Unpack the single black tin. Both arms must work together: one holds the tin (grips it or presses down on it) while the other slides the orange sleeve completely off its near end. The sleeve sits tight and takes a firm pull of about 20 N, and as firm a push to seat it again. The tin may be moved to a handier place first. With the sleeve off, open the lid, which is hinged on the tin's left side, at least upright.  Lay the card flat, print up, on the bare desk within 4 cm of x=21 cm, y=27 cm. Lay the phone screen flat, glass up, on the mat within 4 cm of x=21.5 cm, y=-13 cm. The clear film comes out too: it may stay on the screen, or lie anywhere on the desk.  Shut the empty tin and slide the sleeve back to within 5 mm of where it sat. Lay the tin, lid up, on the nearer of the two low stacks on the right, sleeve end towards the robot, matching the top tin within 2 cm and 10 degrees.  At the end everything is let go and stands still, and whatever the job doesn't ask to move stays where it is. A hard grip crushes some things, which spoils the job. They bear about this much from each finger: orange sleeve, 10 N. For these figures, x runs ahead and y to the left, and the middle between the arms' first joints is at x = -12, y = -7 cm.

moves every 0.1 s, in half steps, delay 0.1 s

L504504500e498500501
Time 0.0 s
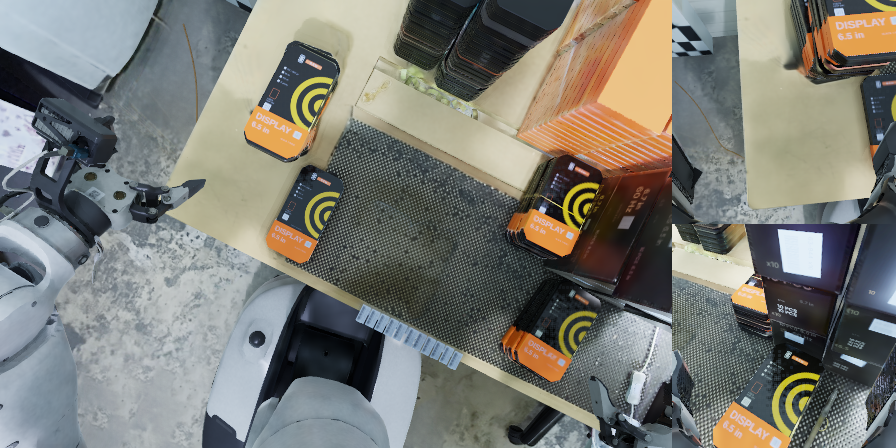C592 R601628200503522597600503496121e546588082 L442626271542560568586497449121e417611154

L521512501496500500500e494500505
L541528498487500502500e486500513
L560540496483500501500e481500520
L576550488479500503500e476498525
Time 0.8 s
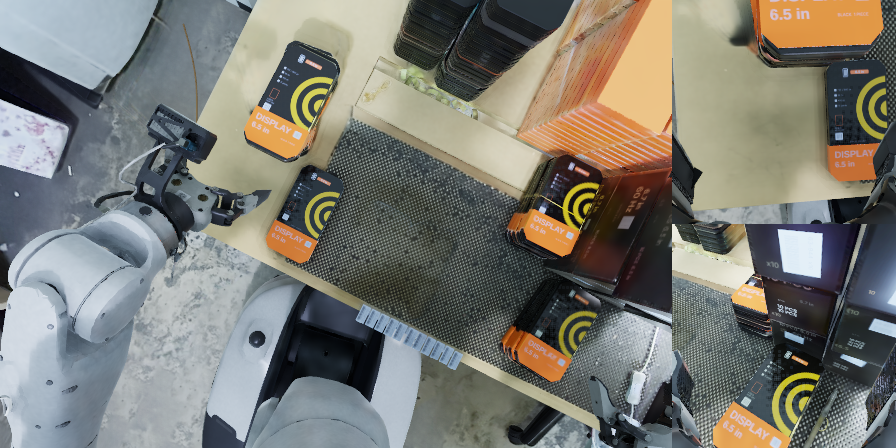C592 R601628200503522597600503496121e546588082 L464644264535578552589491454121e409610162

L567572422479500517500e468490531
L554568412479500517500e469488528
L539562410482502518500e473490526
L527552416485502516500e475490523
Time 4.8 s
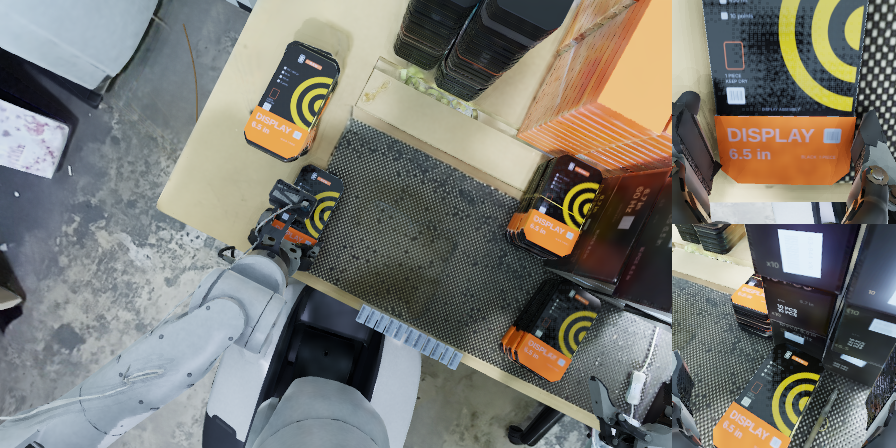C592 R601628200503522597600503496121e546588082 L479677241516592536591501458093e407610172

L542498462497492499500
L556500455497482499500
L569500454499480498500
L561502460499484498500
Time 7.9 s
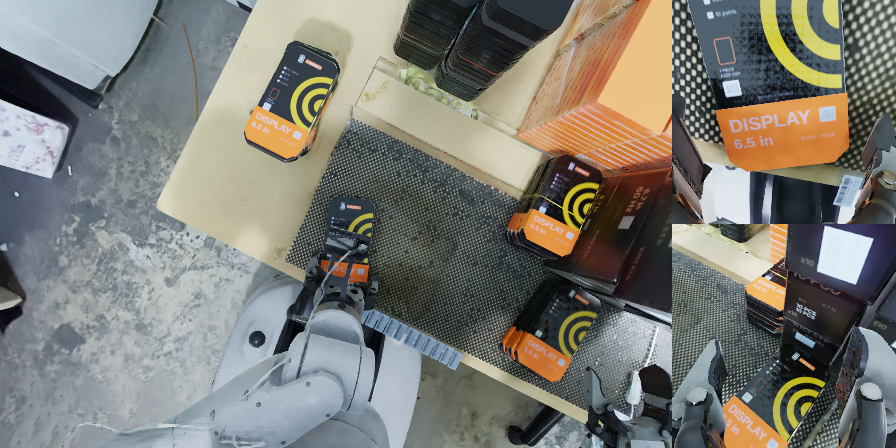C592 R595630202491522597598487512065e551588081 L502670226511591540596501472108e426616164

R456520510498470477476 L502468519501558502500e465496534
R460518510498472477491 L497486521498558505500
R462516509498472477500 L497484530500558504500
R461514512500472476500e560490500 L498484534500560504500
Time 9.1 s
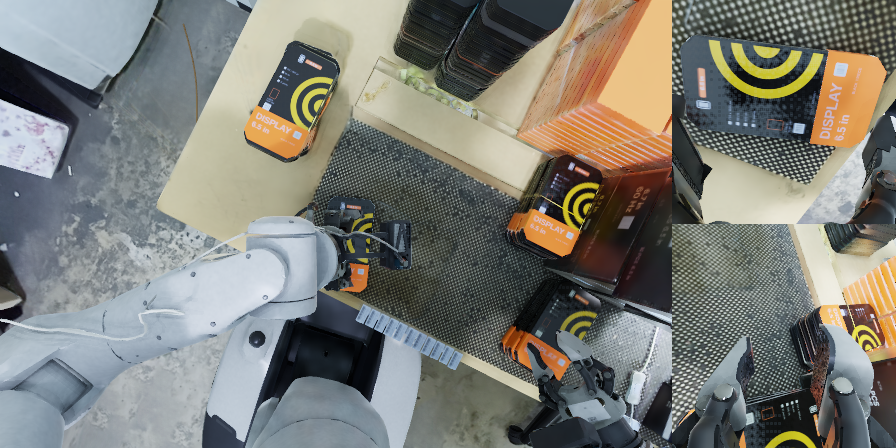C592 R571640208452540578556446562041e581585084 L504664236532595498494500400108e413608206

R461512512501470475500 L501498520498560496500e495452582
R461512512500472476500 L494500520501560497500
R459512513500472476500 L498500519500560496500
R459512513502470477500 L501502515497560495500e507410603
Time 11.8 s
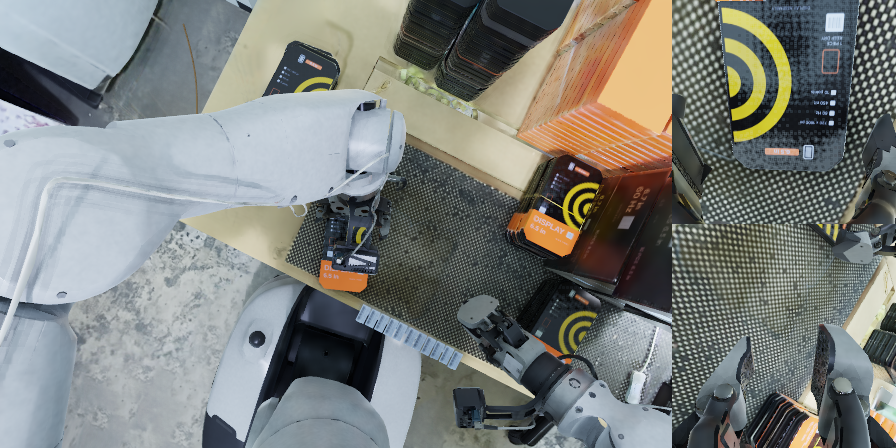C592 R548650214444570543477436574041e611588111 L505673245502590456400505507108e452562249

L499512498
L499512498e513502498
L499514498e514502498
L498514501
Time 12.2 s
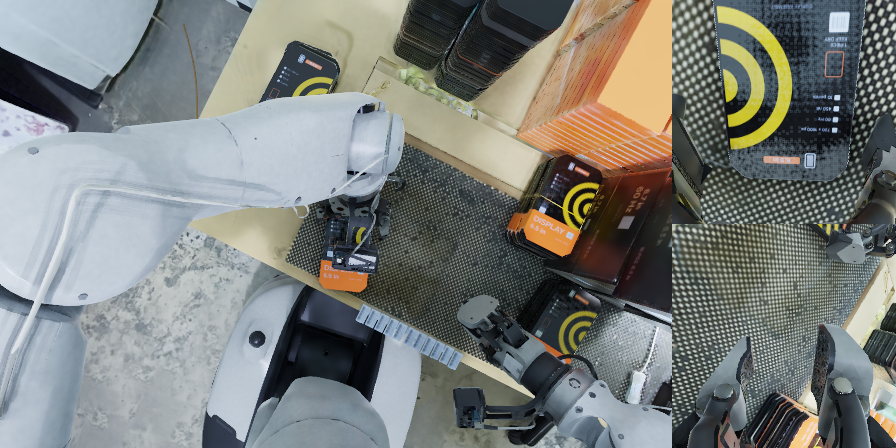C592 R548650214444570543477436574041e611588111 L505676244501589455400505508108e454564248

L499510503
L500506500
hold
hold
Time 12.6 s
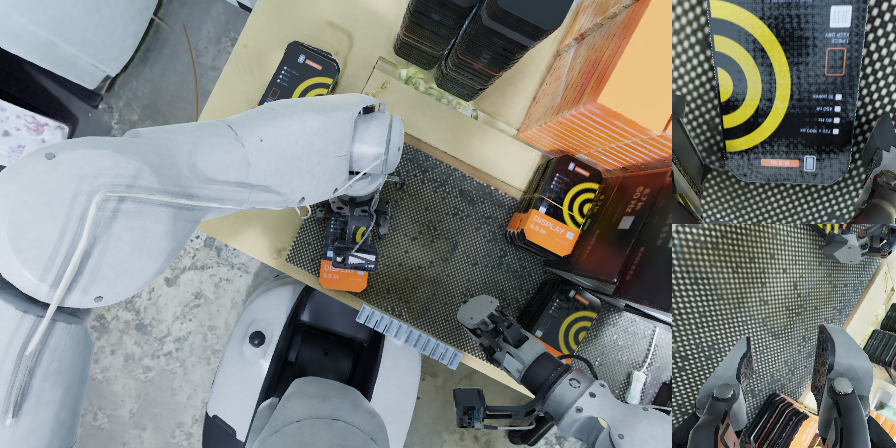C592 R548650214444570543477436574041e611588111 L505677245502590456400505507108e455564248

hold
hold
L499502498500502500467
L499502498500502500467
L500502500500500500477
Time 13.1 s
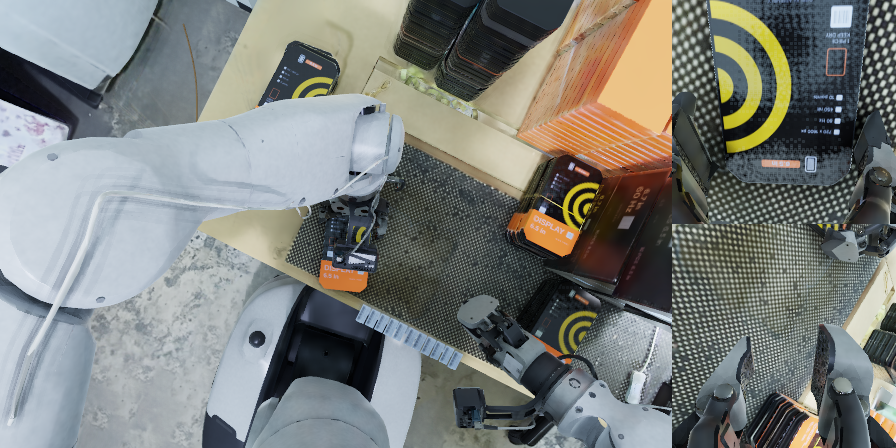C592 R548650214444570543477436574041e611588111 L505677245501590455400505508091e455564248

L500502500500500500485
L505486487500484500485
L509468473500470500485
L513456463499466498490
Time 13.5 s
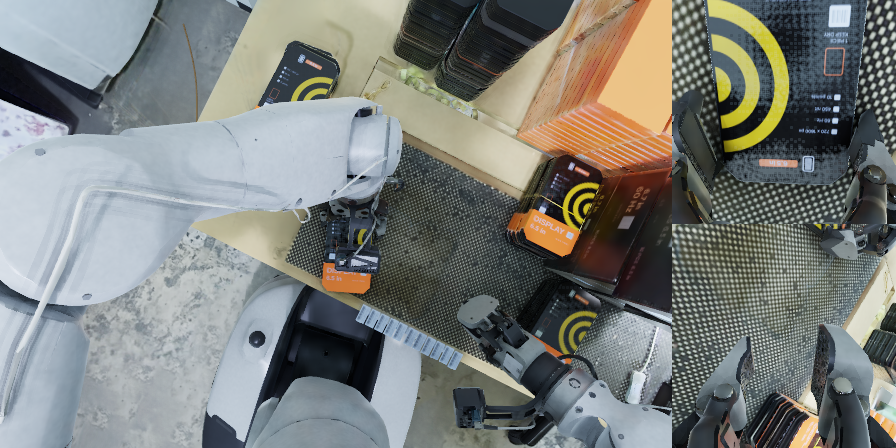C592 R548650214444570543477436574041e611588111 L505675242505590456400504497091e451563248

L519452465499466498490
L513464472496464497490e452480505
L510478480496462495490e460482504
L499490489499462498490
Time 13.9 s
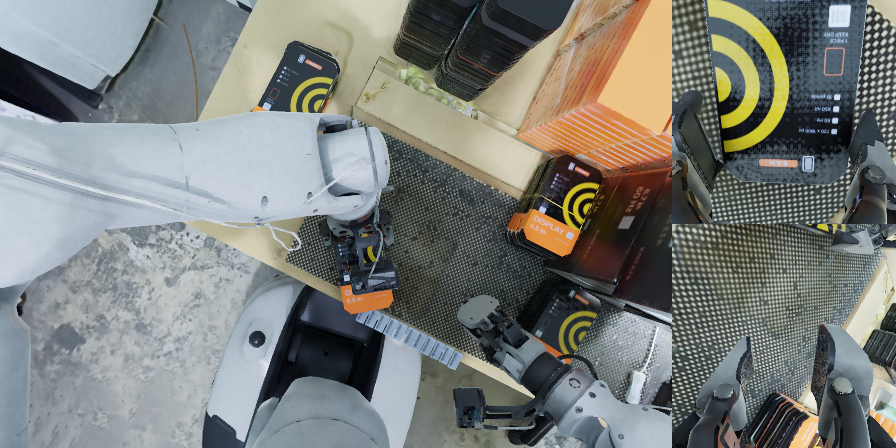C592 R548650214444570543477436574041e611588111 L508669237518589458405505471091e440561250

L499492489497464499490
L505490487496464495490
L505492487496462495490e463494496
L500494487496462497490e464492495
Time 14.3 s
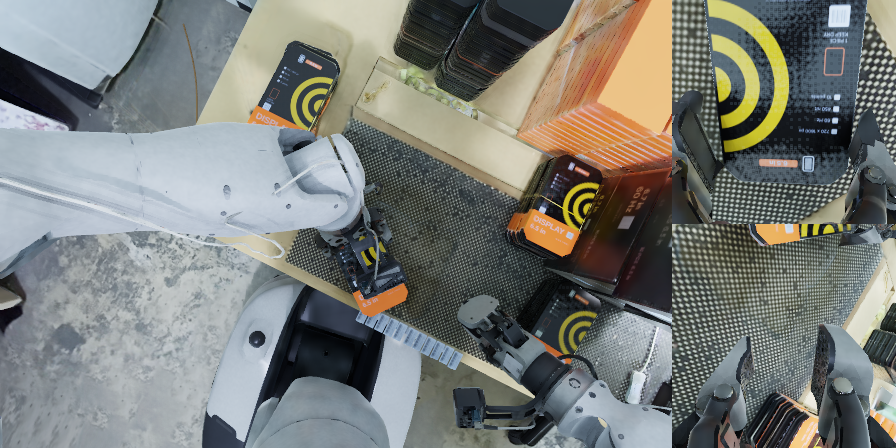C592 R548650214444570543477436574041e611588111 L508668235530588464416506445091e431561249

L497494488497464499490
L498494490496462497490
L501494488496462495490
L499494489496462497490
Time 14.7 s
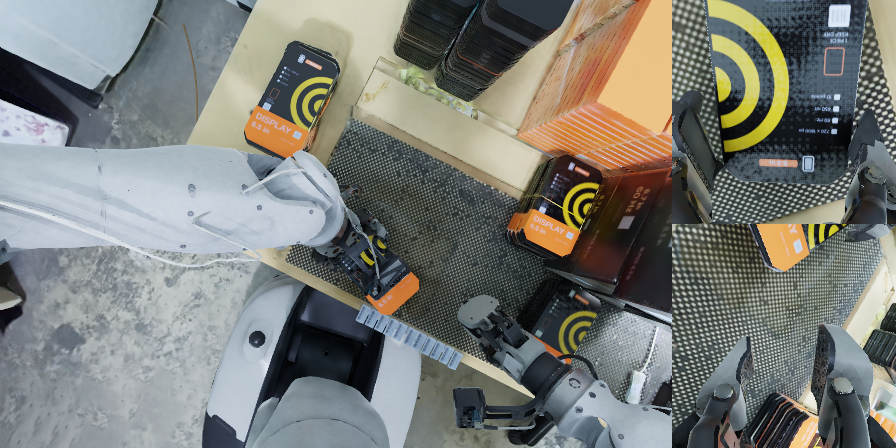C592 R548650214444570543477436574041e611588111 L508668234540587472434506425091e423561247

L498494492495462498490
L492496493490470489490
L485498496489476481490
L471506505489478477490
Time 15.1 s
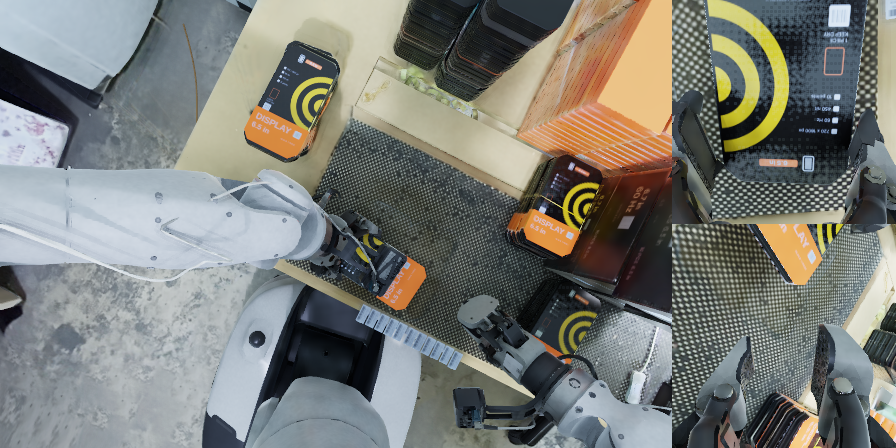C592 R548650214444570543477436574041e611588111 L506668233551583478453505412091e415564244

L467510509487480473490e438522463
L473510508492488484490
L477508513494488487490
L486500513493488481490
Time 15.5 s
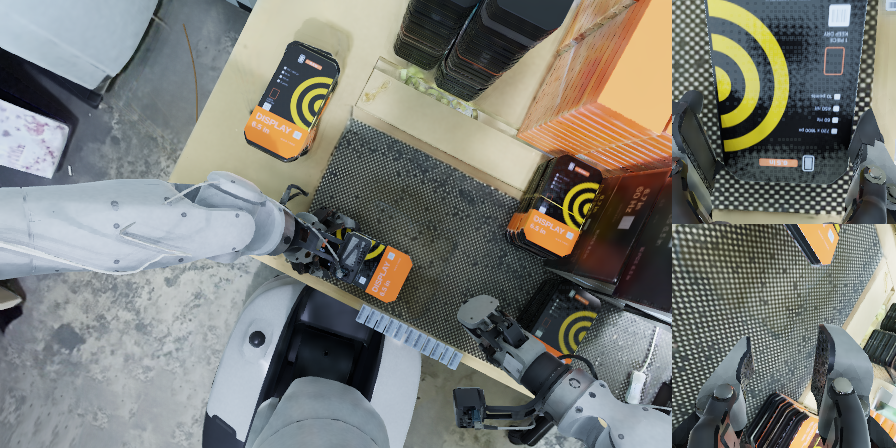C592 R548650214444570543477436574041e611588111 L502669234565573478463505407091e406567239

L476508516492488484490
L484506508496494491490
L487504506497494493490
L490502507496494491490
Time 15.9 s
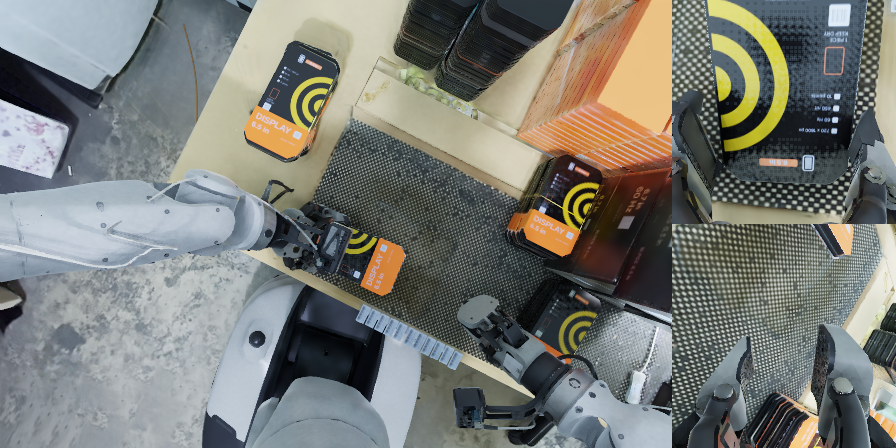C592 R548650214444570543477436574041e611588111 L498670236573566479469504405091e403568236

L486504509497494493490
L488504508498494492490
L487502506498494490490
L487504506497494493490
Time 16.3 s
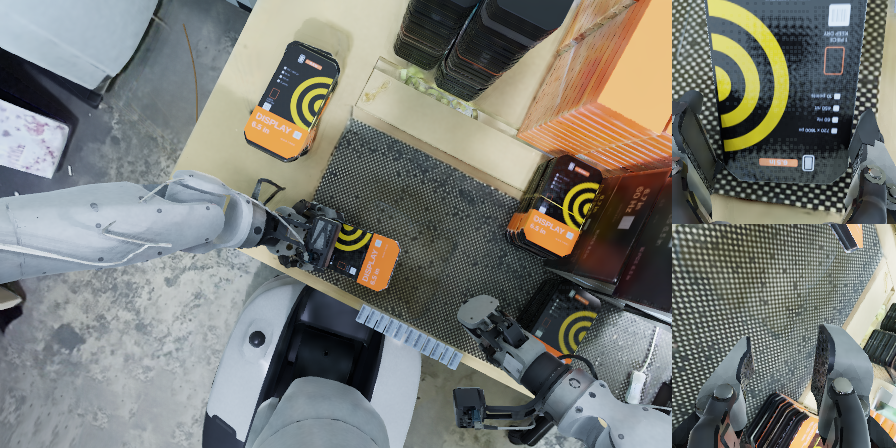C592 R548650214444570543477436574041e611588111 L496670237577560480473504404091e401569235

L490504507497496495490
L495500504
hold
hold
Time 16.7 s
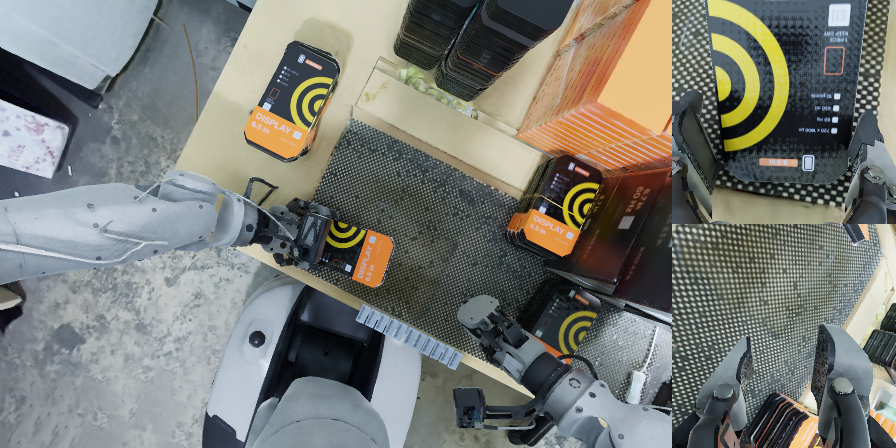C592 R548650214444570543477436574041e611588111 L495671238579558481475503403091e401570234

hold
R499500503e501500502
R494502510504498500500e502504508
R487506519510496498500e502508514
R481512525514496496500e503512521
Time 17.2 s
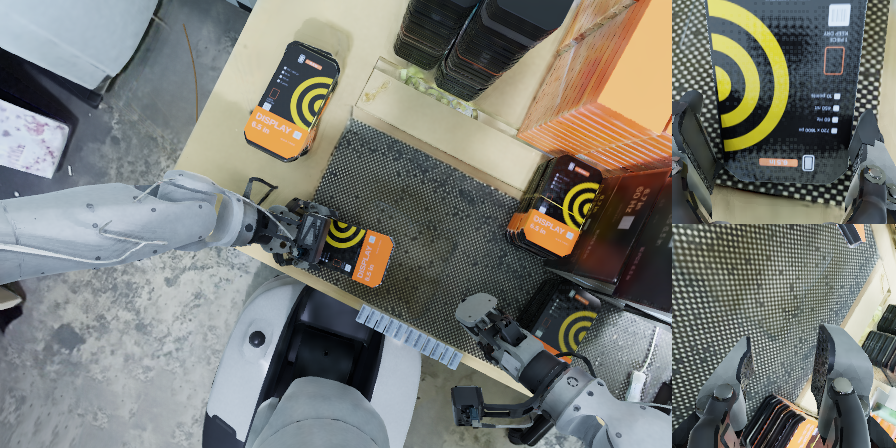C592 R546650216444569545476434571041e611589113 L495671238579558481475503403091e401570234

R473512531518494496500e504514527
R465512534522492496500e505516533
R460512537524492495500e505516539
R456512534524490495500e507516543
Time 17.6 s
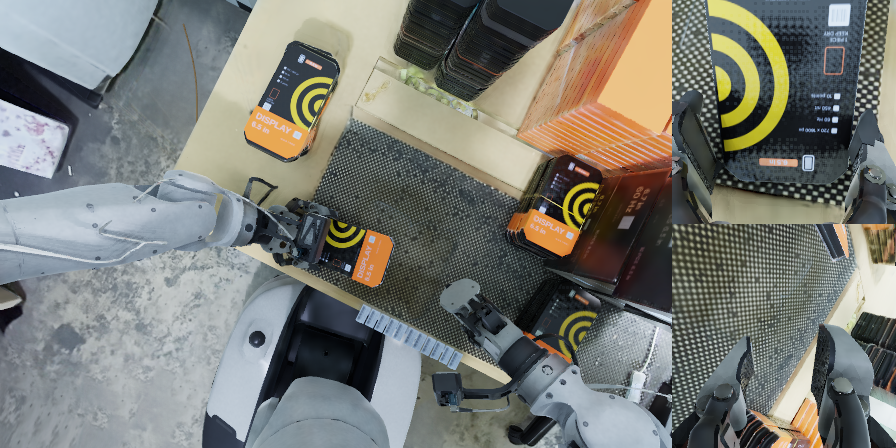C592 R540652223444564552470425559041e612592119 L495671238579558481475503403091e401570234

R452510529526486494500e509514547
R450508526528484493500e509510547
R450508517526484494500e510508548
R454508511526484494500e509504547
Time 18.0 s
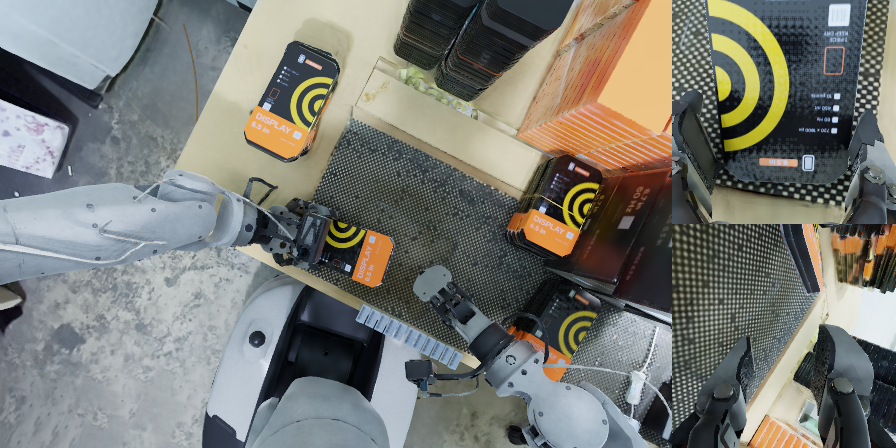C592 R530653228440555558462417541041e614594127 L495671238579558481475503403090e401570234

R458508505524482495500e510500544
R462508500522484494500e508498540
R470506497518486496500e508496536
R475504494514486498500e507496530
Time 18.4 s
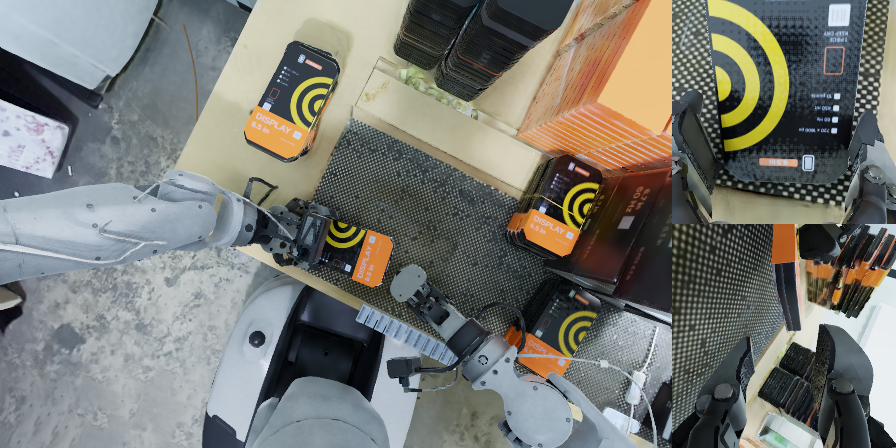C592 R522654228435548559457413523041e615594135 L495671238579558481475503403090e401570234

R485506496512490497500e506496522
R492504497507494497500e502498514
R495502498e501500506
hold
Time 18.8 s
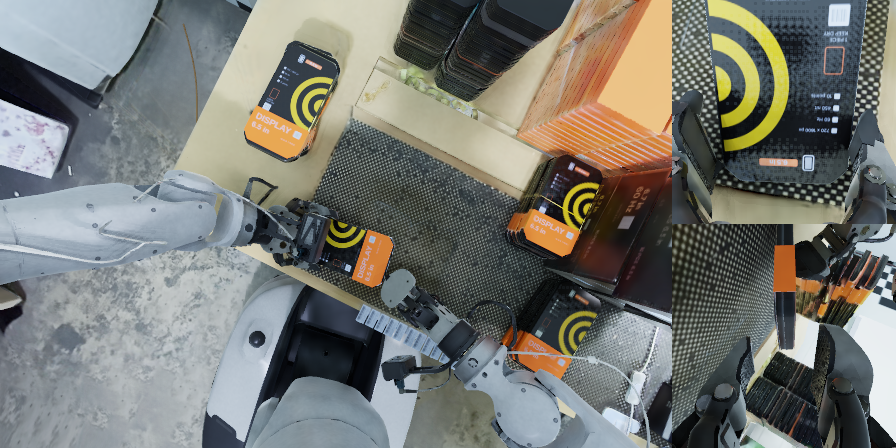C592 R519655227433546558454413516041e616593138 L495671238579558481475503403090e401570234

hold
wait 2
R485510516500500500495
R474520525500500500495
R468518526500500500495
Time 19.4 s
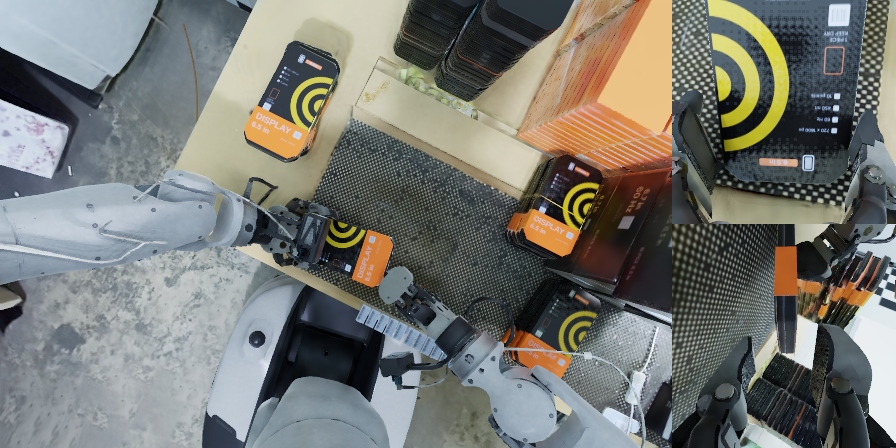C592 R517656229433546559454413516037e614595140 L495671238579558481475503403090e401570234

R474514519
R477510517
R483510515
R486508513e494506525
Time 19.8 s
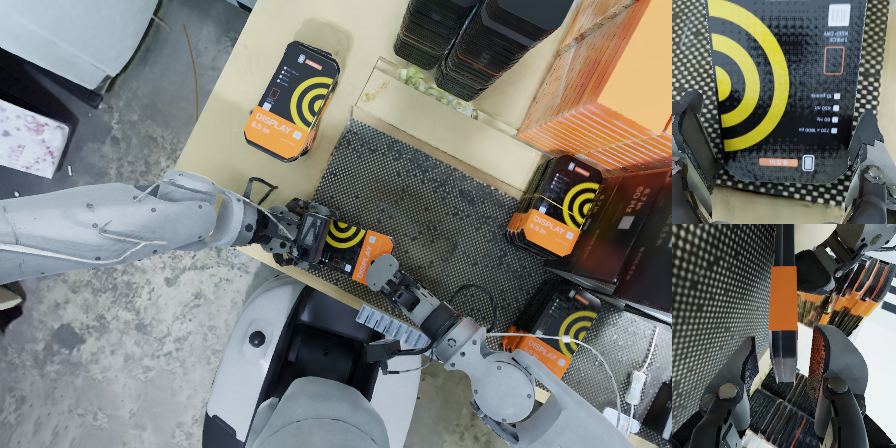C592 R513659233433546559454413516035e611600144 L495671238579558481475503403090e401570234

R489508510e498502523
R491506509
R491506509
R491506509
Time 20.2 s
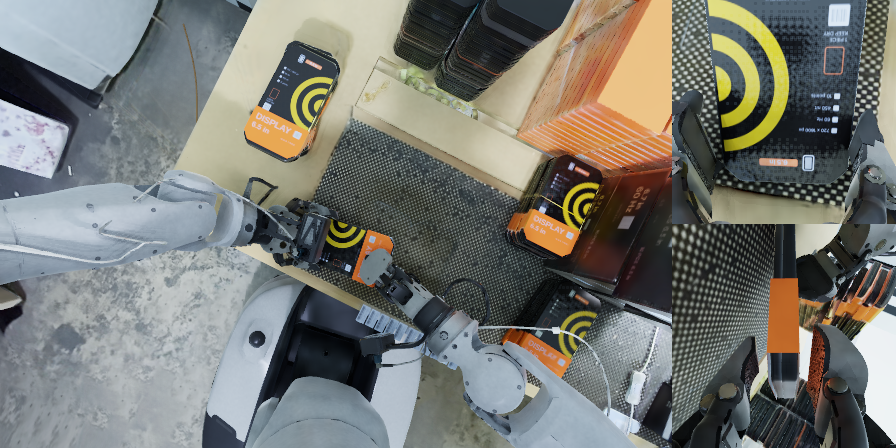C592 R511660235433546559454413516035e610601147 L495671238579558481475503403090e401570234

R493504508
R495502504
hold
hold
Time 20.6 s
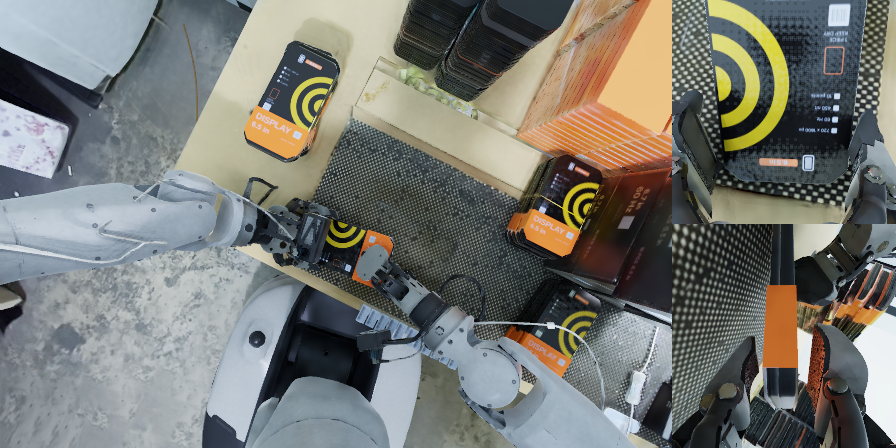C592 R510661236433546559454413516035e609602148 L495671238579558481475503403090e401570234

hold
R499502498498498501495
R499500498499496503495
R500500500501498502493
R502502499500500500493
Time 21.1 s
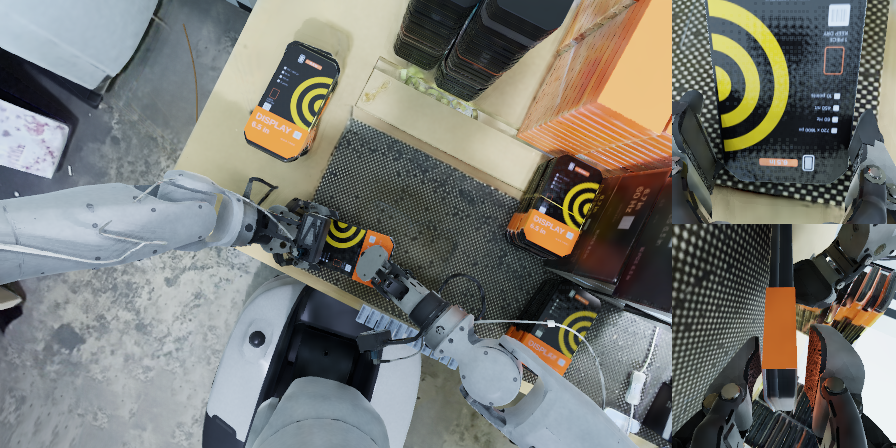C592 R510661236432545558454412515029e609602148 L495671238579558481475503403090e401570234

R501502497500500500493
R499500498500498500493
R499500498500498500493
R499500498500500500493
